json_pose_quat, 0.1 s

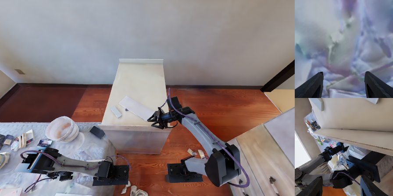R 235 -18 413, 3 81 -58, -30 -55 -78, 44. L 21 561 41, -5 6 -100, 99 15 -4, 49. Camera -78 30 1046, 63 -4 -78, -3 -100 2
{"right": {"position": [0.235, -0.018, 0.413], "rotation": [0.454, -0.878, 0.143, 0.055], "gripper": 0.044}, "left": {"position": [0.021, 0.561, 0.041], "rotation": [0.039, -0.652, -0.757, -0.004], "gripper": 0.049}}

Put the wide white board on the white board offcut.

{"right": {"position": [0.184, 0.030, 0.391], "rotation": [0.445, -0.895, 0.013, -0.022], "gripper": 0.050}, "left": {"position": [-0.023, 0.583, 0.042], "rotation": [-0.007, -0.714, -0.699, 0.041], "gripper": 0.066}}
